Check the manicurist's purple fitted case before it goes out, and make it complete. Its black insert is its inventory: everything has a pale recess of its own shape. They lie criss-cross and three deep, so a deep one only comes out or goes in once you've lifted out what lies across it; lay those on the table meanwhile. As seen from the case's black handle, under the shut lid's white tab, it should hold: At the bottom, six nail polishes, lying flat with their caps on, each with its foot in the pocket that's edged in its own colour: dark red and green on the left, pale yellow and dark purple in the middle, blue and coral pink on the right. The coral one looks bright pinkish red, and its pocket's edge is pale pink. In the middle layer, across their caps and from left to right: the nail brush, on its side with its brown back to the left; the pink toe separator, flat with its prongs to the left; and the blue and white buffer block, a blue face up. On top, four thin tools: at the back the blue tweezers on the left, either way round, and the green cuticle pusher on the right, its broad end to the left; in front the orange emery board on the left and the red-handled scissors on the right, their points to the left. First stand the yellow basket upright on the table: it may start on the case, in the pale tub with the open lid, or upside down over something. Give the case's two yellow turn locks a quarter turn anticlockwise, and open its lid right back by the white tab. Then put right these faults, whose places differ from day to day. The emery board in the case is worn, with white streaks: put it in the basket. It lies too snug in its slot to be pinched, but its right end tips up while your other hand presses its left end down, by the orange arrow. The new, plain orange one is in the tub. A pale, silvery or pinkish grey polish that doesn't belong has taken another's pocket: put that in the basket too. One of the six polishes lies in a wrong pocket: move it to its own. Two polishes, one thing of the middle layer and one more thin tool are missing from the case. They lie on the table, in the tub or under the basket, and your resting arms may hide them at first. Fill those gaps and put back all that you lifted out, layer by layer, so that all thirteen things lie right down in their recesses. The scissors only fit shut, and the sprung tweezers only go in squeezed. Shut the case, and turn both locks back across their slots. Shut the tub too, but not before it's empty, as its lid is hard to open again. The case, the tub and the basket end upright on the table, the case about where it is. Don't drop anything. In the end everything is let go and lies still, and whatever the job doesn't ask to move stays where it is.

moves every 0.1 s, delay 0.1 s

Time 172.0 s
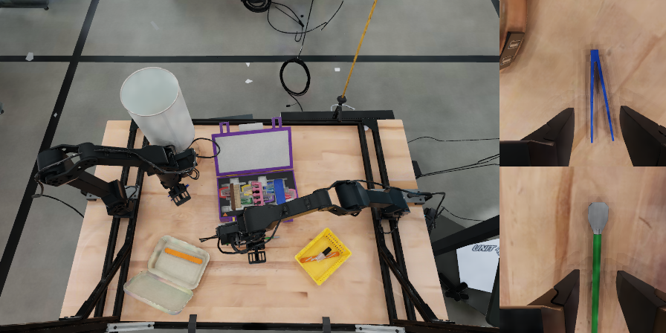C566 R502765300499600501489499599024 L431762345501600500556500417031

R501505500
R501506500
R500504499
R500504500
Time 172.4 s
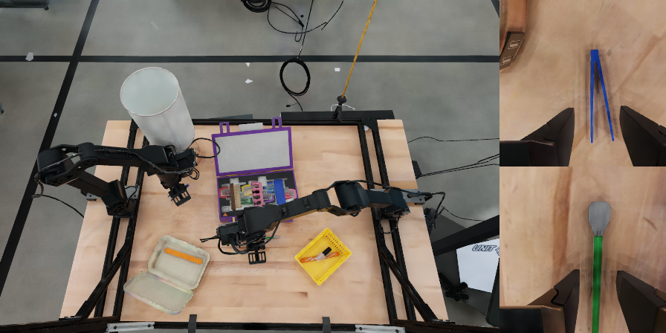C566 R502767300499600501489499599024 L431762345501600500556500417031

R500503500
R500504500
R500504500
R500503500
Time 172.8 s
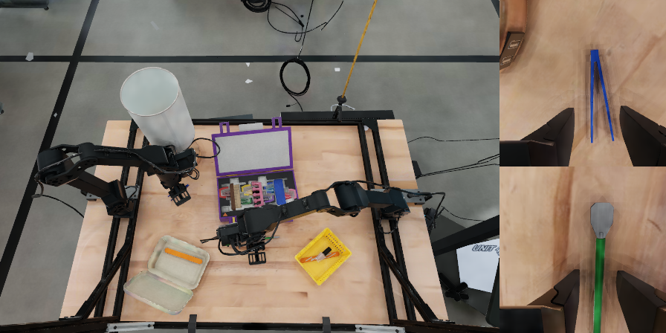C566 R502767299499600501489499599024 L431762345501600500556500417031

R500500500
hold
hold
hold
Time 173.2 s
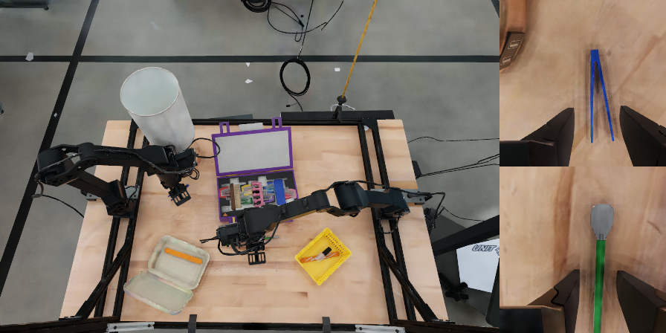C566 R502767299499600501489499599024 L431762345501600500556500417031

R500501500
R499500500
hold
hold
hold
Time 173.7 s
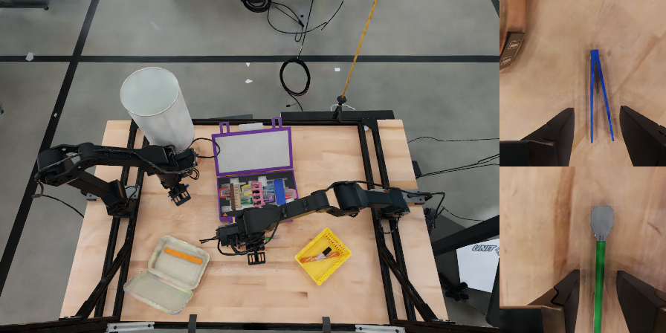C566 R501767299499600501489499599024 L431762345501600500556500417031

hold
R500500500500500501476
R500500500500500501476
R502500501500500500488
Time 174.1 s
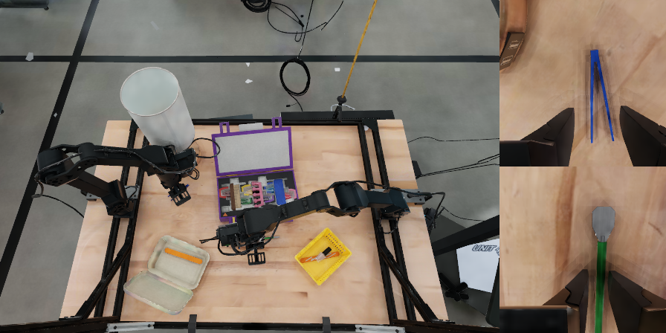C566 R501767299498600500489500599005 L431762346501600500556500417031

R501500500500500499495
R501501500500500499495
R500500500500500500495
R501493501
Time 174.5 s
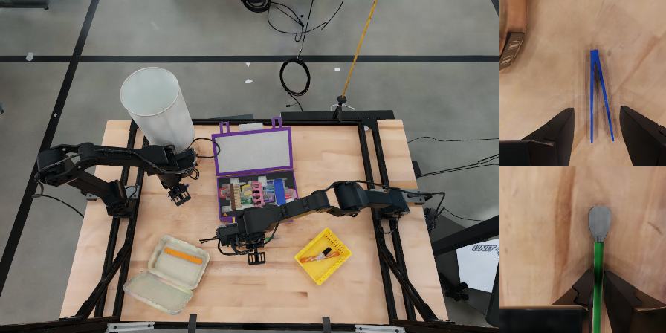C566 R501767299499600500489500599005 L431762346501600500556500417031

R501486501
R502467508
R503451516
R505452526
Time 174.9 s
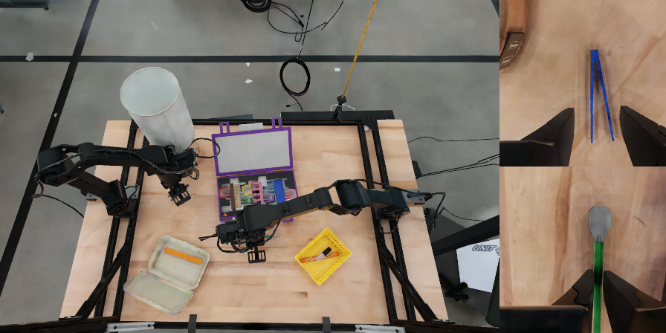C566 R502757302499600500490500599005 L431762346501600500556500417031

R506460531
R506477534
R506489535
R506496535
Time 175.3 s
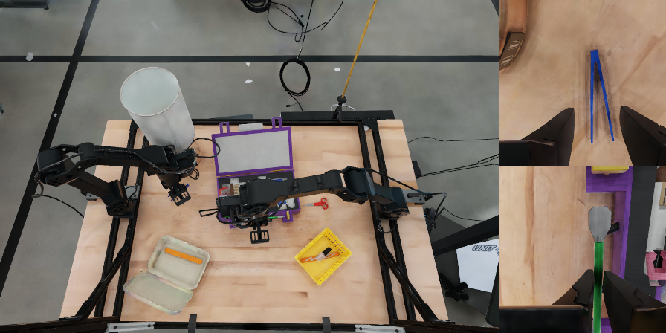C566 R504746315499600500490500599005 L431762346501600500556500417031

R506498535
R505498536501500500495
R505499536
R504499523
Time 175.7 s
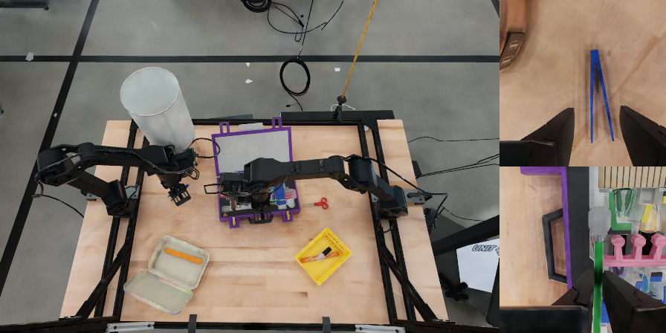C566 R507746330500600500490500600005 L431762346501600500556500417031

R504501523
R504502529
R505503534
R504502521
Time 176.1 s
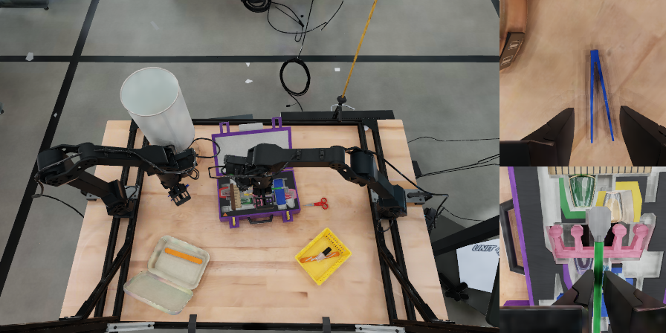C566 R509747342500600500490500599005 L431762346501600500556500417031

R502507513
R501511512
R502512512
R502509509
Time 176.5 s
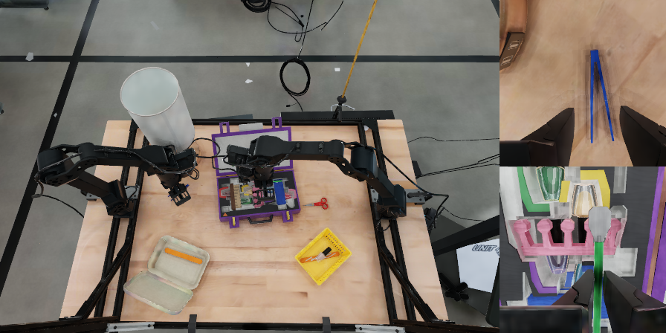C566 R509750346499600500490500600005 L431762346501600500556500417031

R501507507
R501506505
R501505505
R501504503
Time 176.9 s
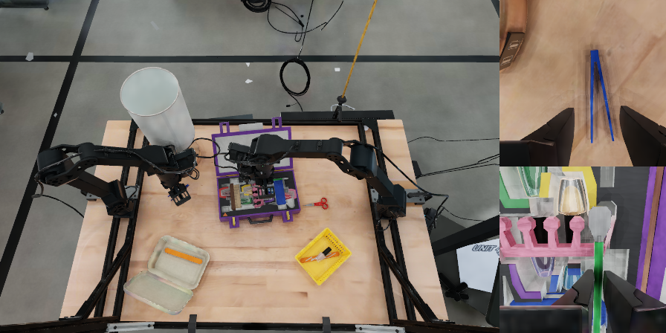C566 R510753348499600500490500600005 L431762346501600500556500417031

R500503504
R500503504
R500503504501499501495
R500503502
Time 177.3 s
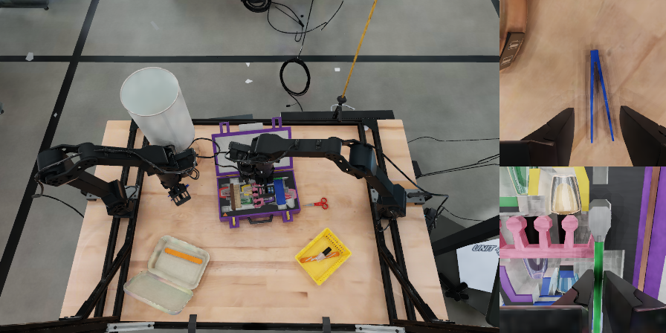C566 R510755349499600500490500599005 L431762346501600500556500417031

hold
hold
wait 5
R498500500499500503495
R496499500499501506495
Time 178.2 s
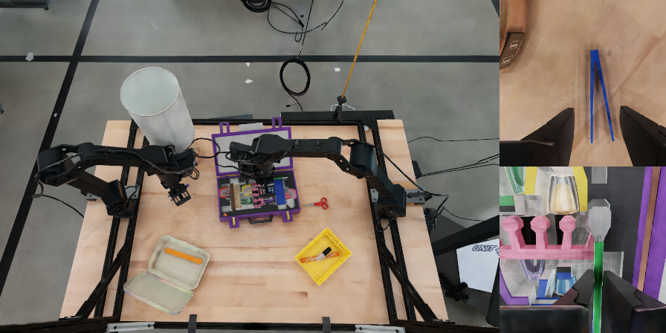C566 R510755350498600501489499599005 L431762346501600500556500417031

R497500500499500505495
R498502499
R500504499
R500505499
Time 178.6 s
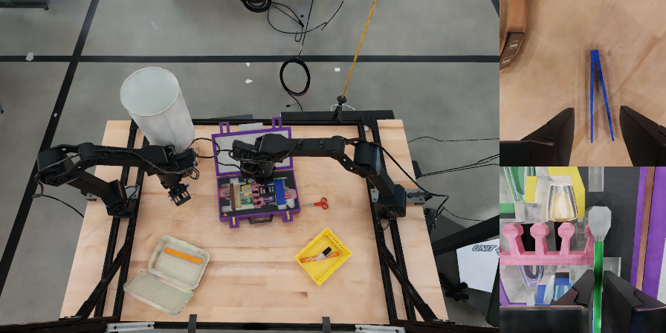C566 R509755350493600500489500599005 L431762346501600500556500417031

R500505500
R501502500
R504501500
R503504499500500497495
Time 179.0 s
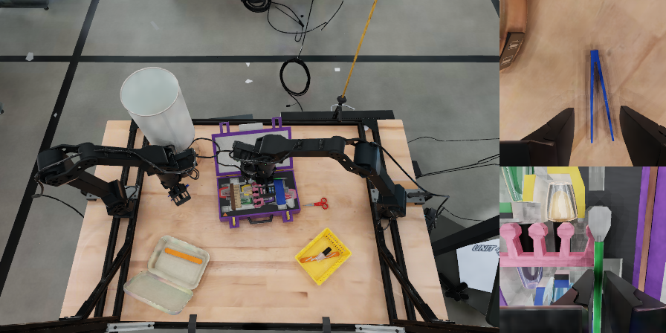C566 R509756350492600500489500599005 L431762346501600500556500417031

R501506500501500495495
R499505500501501494495
R500504500501500495495
hold
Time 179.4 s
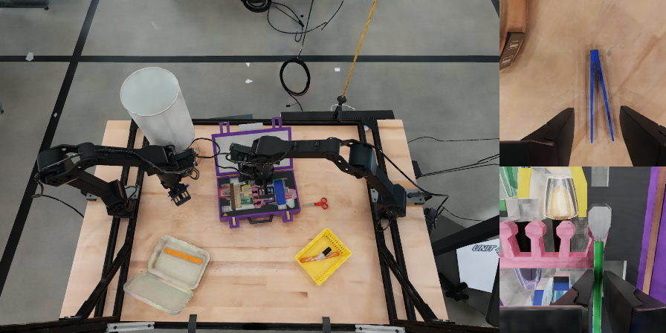C566 R509758350499600500489500599005 L431762346501600500556500417031

hold
hold
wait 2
L501502499499498500500
L501504498499494500500
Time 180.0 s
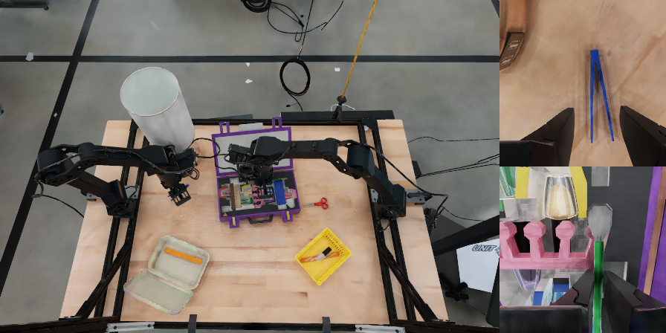C566 R509758350500600500489500599005 L431762346501600500556500417031

L501505499499492500500
L501505499499492500500
L501504499500494500500
L500504499
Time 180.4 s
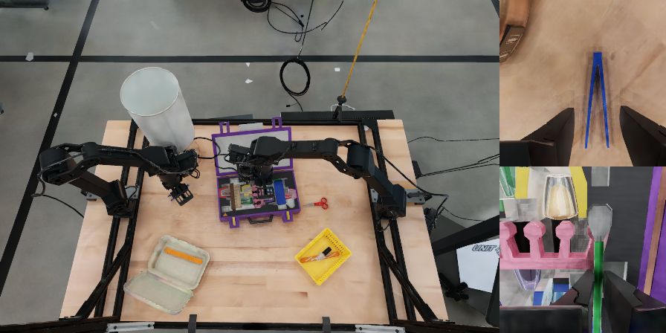C566 R509758350500600500489500599005 L432764345501600500564499423031

L500504499
L500505500
L500505500
L499506500
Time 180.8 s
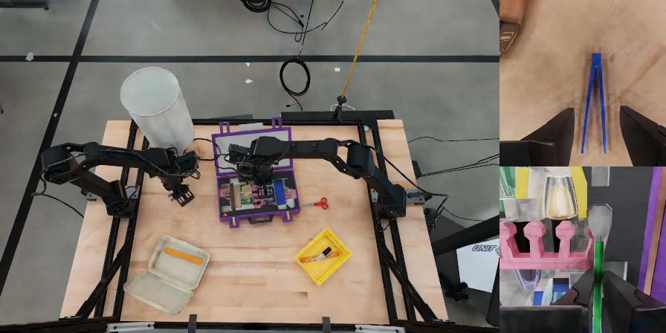C566 R509758350500600500489500599005 L432766345501600500565499424031

L499506500
L499504500
L500503500
L500503500
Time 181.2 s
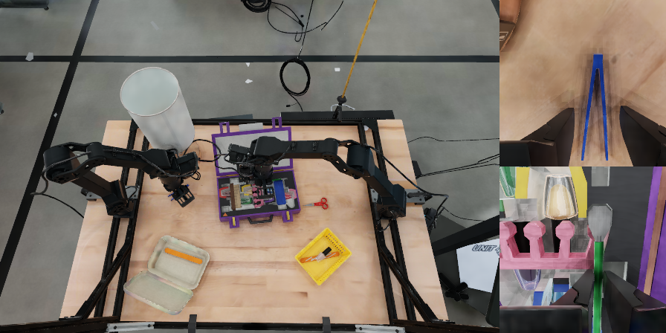C566 R509758350500600500489500599005 L432767345501600500565499424031

L500504500
L499504499
L500500500
hold
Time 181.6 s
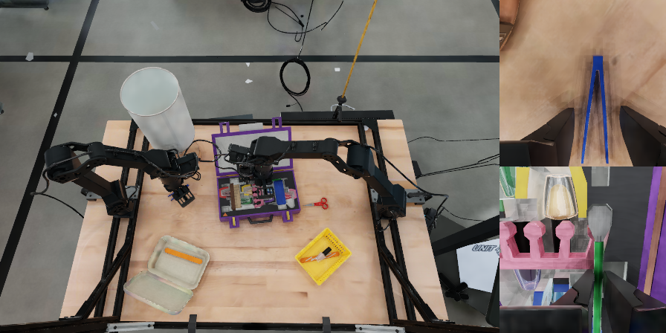C566 R509758350500600500489500599005 L432768345501600500565500424031

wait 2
L500500499
L499499500
L500499500
hold
